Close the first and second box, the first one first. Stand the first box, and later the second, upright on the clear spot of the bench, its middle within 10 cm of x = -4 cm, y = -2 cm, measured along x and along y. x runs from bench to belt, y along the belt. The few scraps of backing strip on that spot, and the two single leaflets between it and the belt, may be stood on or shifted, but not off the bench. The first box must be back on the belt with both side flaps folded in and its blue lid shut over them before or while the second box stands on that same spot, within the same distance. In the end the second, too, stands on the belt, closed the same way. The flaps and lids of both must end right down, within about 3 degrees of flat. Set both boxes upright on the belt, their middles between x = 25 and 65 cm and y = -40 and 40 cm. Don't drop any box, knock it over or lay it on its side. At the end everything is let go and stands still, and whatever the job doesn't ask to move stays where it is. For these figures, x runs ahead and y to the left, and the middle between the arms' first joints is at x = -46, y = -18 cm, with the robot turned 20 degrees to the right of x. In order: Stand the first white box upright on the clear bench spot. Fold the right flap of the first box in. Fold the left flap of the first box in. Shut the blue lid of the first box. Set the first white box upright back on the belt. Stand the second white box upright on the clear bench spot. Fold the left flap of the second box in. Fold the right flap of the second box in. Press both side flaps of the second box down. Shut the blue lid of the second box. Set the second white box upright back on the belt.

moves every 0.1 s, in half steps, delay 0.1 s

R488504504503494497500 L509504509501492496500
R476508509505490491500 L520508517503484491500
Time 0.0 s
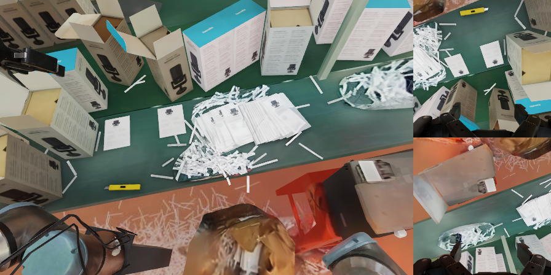C562 R621587304505588548402496518088 L400587340508589546401501515088

R443516519513474481491 L546518540506464477500
R415524529520462473491 L569528559509446465500
R391532535527450465484 L589536576511426453492
R375538541530442460484 L602542587514412446492
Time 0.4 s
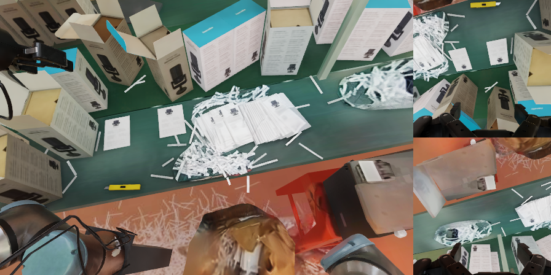C562 R615589306506585552400502509085 L405589344509587549400509502088

R368540542532438456483 L608544593516404440489
R365540544534436454486 L610544594517398436489
R366538542534436454484 L608544593518396434490
R366538542534436454487 L607542590518396434494
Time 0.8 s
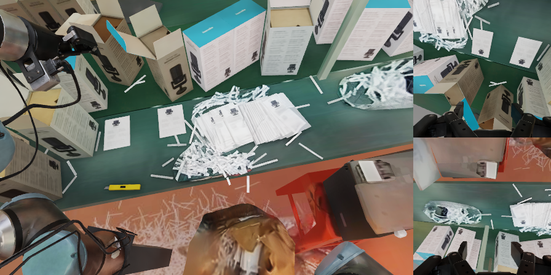C562 R600594312506577564403520485070 L417594355508581558412533466079

R367538540534436454485 L605542590518396434493
R367538540532436454488 L604542587518396434494
R367538540532436454485 L605542590518396434493
R367540540532436454487 L605544590518396434494
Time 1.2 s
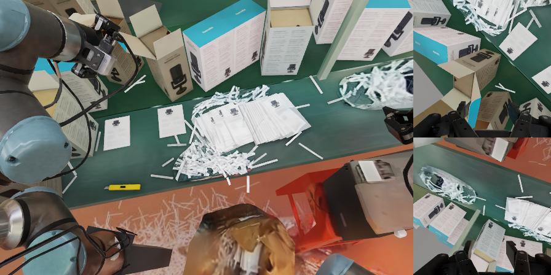C562 R584598317501566575416541465057 L430599366502576566446556437073

R362540541532436454484 L609544591518396434492
R358542541534434454487 L610544594520396435493
R358542541534436454484 L610544594519398437492
R358542539533436456487 L610544594518402439493
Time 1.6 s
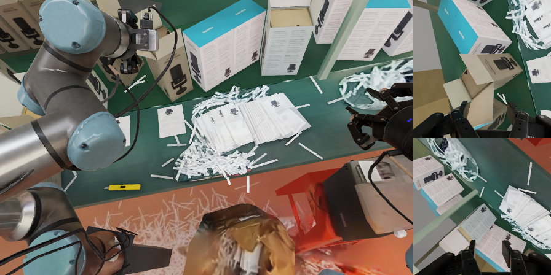C562 R568603322491556583438562452044 L443604376492572569494569428067

R380536532527448463489 L594538580515420450494
R401530526523458470491 L577532566511436460500
R434522516515472480495 L553522543509458473500
R459514510508482488500 L531514527505474485500
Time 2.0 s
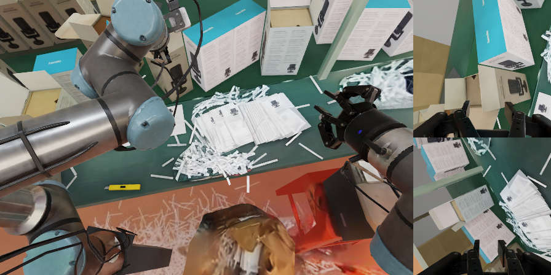C562 R553607327480548586460576449032 L454609386483570570534570438061

R479508506504490493500 L518508515503486492500
R489504503 L508504507501494496500
R496502501 L505502504
hold
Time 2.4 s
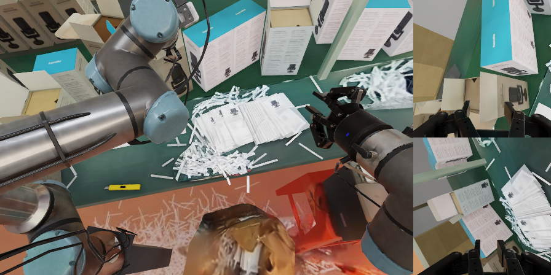C562 R549608328478546586467579449030 L457610389481570569542569442060

hold
hold
R486506504501498498500 L498510512
R474510508503494497500 L497518522
R439520520508486490494 L491536541
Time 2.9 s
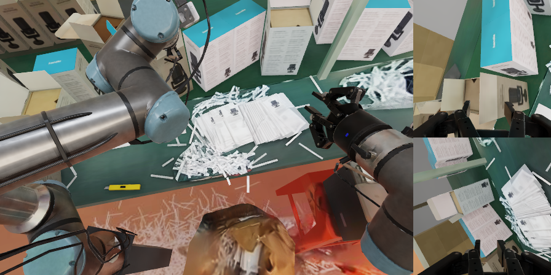C562 R549608328477546586467579449030 L457610389481570569543569442060

R410528529511480485494 L487552557
R373538540516470478488 L486560561
R345546548519464475488 L485564558
R320554554523458470486 L498556531500500500485
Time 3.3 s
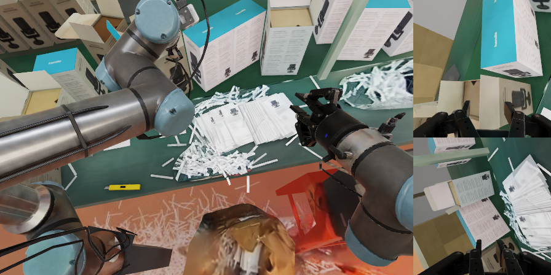C562 R539612331473544586476583450025 L456615395481570569543569442060

R304558557523454468488 L509548503500500500485
R299562560524452466486 L519536481500500500462
R297562559524452466488 L525524468500500500462
R312558553523456468487 L523516470500500500460
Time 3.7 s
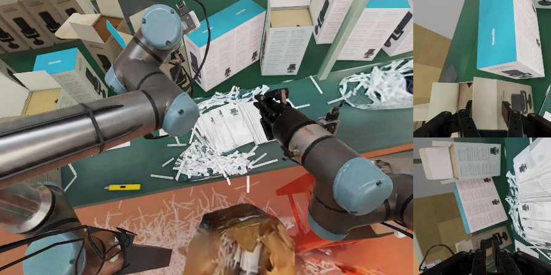C562 R517618338463541583496589455013 L457621397481570569543569442048

R325554549522460472489 L517510474500500500462
R360544540518468477491 L510504482500500500464
R389536530515474482493 L506502489500500500478
R428524520510482489500 L503500492500500500483
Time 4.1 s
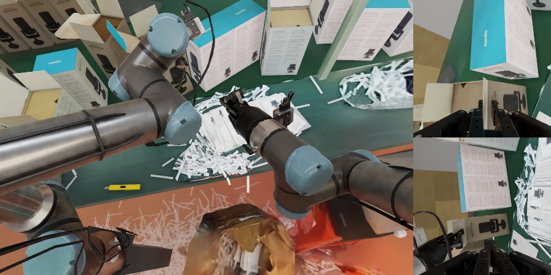C562 R496625344454538580515592464002 L459623394481570569543569442013

R456514513506490494500 L499500496500500500491
R475508506503494497500
R486504504
R493502502
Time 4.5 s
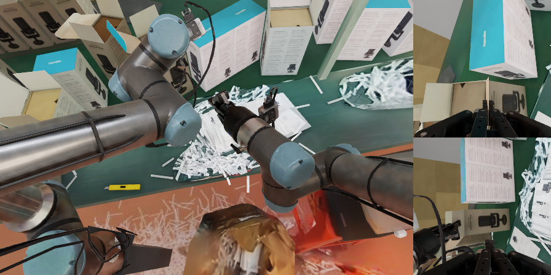C562 R489627346451538578520593468000 L460623393481570569543569442003

R496500501
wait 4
R485506506 L486488491500508500497
R473510512 L472476482500518500497
R444524523 L461472472500528500497
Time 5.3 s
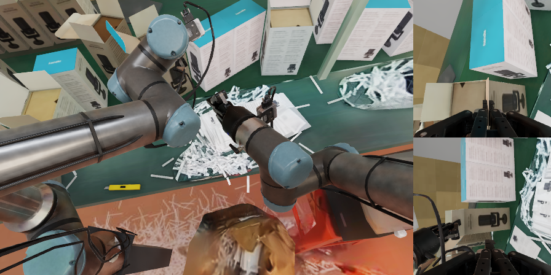C562 R488627346450538578520593468000 L459623393482570569542569442003

R417534535 L451470465500534500497
R385548548 L450474460500538500497
R361558557 L451478456502538501497
R344566562 L451480456502538501497
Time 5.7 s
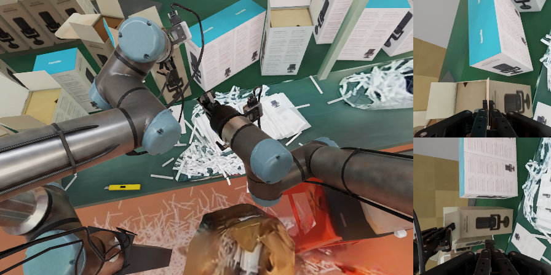C562 R479631350450538578520593468000 L454620389491570571534569436003

R335570565 L451482456503538499497
R338570562 L449482458503536499497
R348566559 L446482459501536498497
R375556547 L447484457500532500497
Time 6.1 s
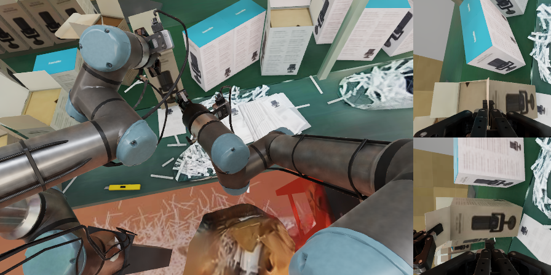C562 R460638358450538578520593468000 L448618383502570572524569432003

R399544538 L446484454500530500497
R435530525 L459488465500522500497
R461518515 L472492476502514501497
R480512508 L485494489503508499497
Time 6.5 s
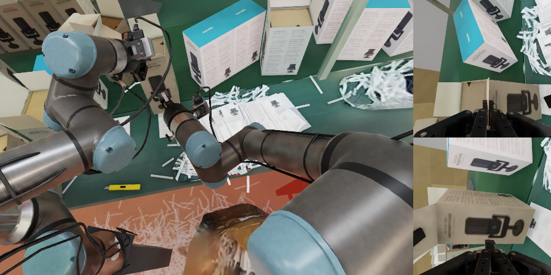C562 R447644363450538578520593468000 L442616378511570571515569429003

R491506503 L491496495
R497504503 L496496499
L498496499
hold
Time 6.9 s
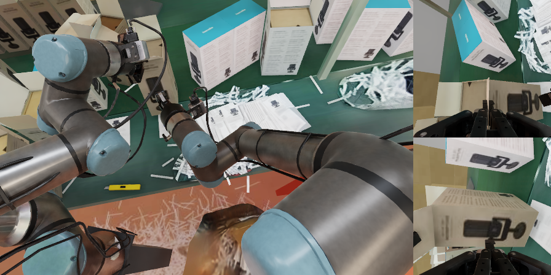C562 R445645363450538578520593468000 L440616377513570571513569429003

hold
hold
L499496502
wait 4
R497500503 L503498491
R492500506 L504498480497500501497
R484500509 L508496458
R477498513 L508498437
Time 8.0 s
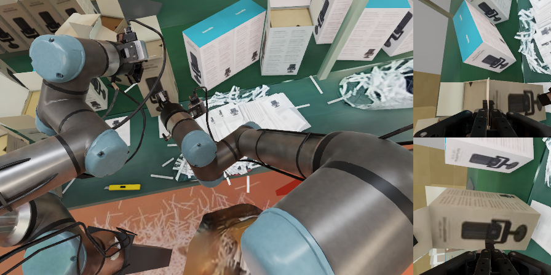C562 R445645364450538578520593468000 L440615376513569571514570430003

R472498501 L508492420492500504497
R470498488 L506488407491500503497
R473500447 L498480392483500501497
R476500408 L490472379475498498497
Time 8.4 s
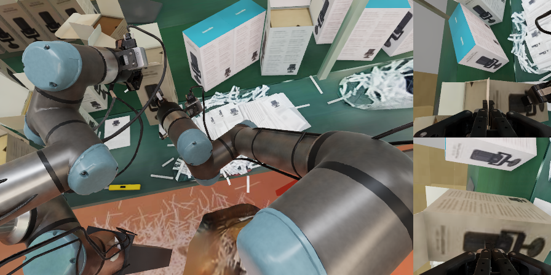C562 R442645364450538578520593468000 L441614367512571569513568428003

R476500376 L482476365468498496497
R475494355 L477482355464498494497
R471496345 L471490347458498492497
R469496340 L468498342456498492497
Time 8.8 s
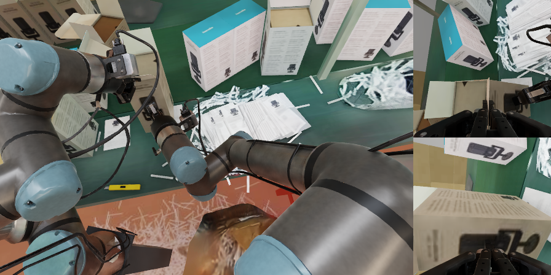C562 R439646351450538578521593468000 L440612352513579560514558420003

R471496351 L471502353454498493497
R476494363 L476506363454500493497
R483492385 L484514383456500494497
R490492404 L489524399456500492497
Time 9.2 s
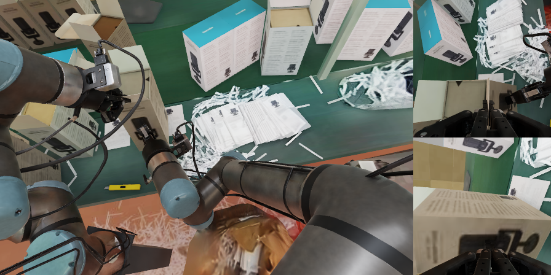C562 R435646334450538578521592468000 L436611334516588545516542411003

R495492427 L495532420462500494497
R497492444 L498536436466500495497
R500492462 L501538454472500495497
R500490475 L501540466476500496497
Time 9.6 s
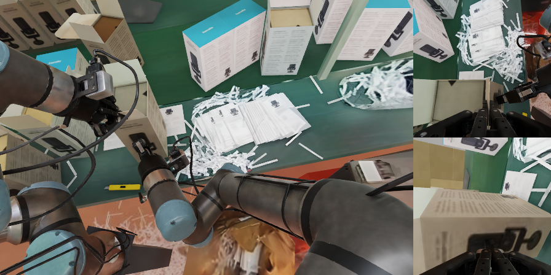C562 R434646324450538578521592468000 L435614324518594530517527405003

R503490480 L501534479482500498497
R502490482 L501528485485500499497
R501488471 L501520492492500499522
R500484462 L500514494494500500522
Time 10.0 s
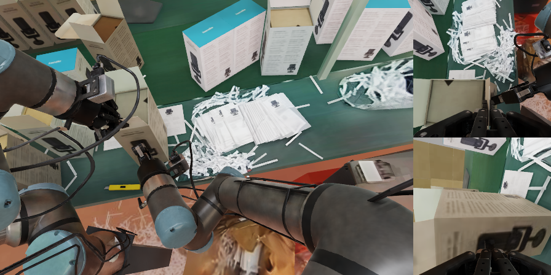C562 R435646321450538578521592468000 L435618321520595523518519403003

R499484458 L501510496497500501537
R499486458 L501506498497500501537
R500488468 L501506498497500501530
R499490477 L501506498497500501515
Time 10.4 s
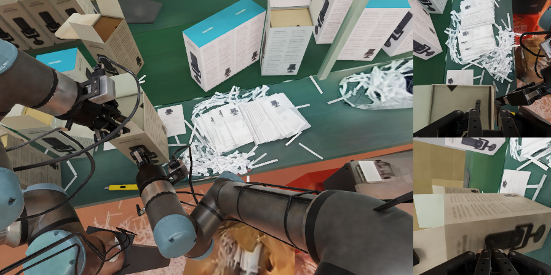C562 R435645317450538578521593468000 L436619321520596521518518403029

R500492487 L499504497499500502507
R499494491 L498504499
R499496496 L498504499
R499496496
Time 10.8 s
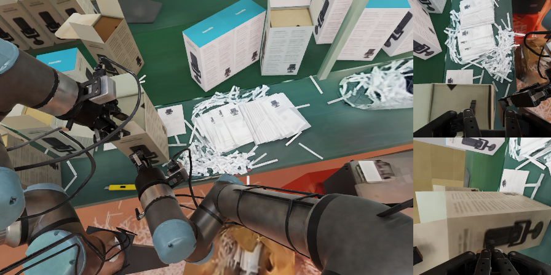C562 R435644315450538578521593468000 L436619321520596521518518403040

R499496496 L498504499
R499496496 L498504499
R499496497 L499504497
R501496498 L499504497
R501496498
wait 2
R491496497 L491504508485498512524
R482494496 L484504516475498523524
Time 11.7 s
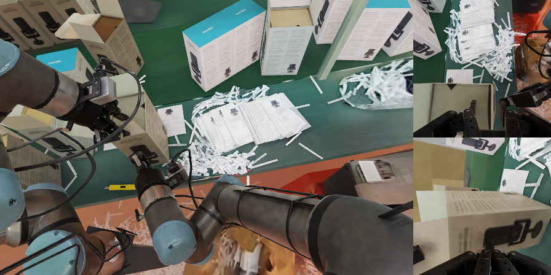C562 R435644315450538578521593468000 L435619321519596521518518403040

R461490491503502503500 L474504534464498532540
R442488489505502504500 L469506549457498541540
R422488482509504505500 L468522570464498532539
R406488479511504506500 L473536588473498523524
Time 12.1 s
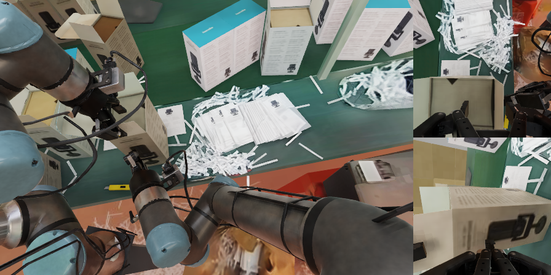C562 R431642314450536579519593469000 L433620324507599509517508402068

R394486475511506506500 L480554580485500512515
R389484474511506506500 L484568566492500506507
R392484475511506506500 L490556549
R396486476511504506500 L493540534
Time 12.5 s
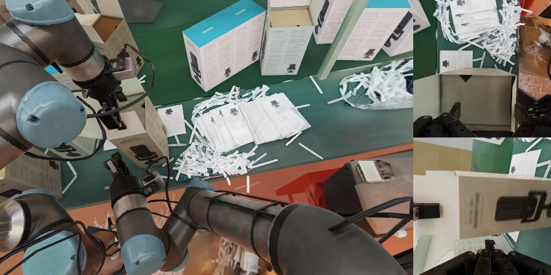C562 R419640311451531581516595473000 L430625333500600501517501401088

R416490480509504505500 L495492522
R432494484507502504500 L497448516
R453498501 L497398514
R468500519 L498364512
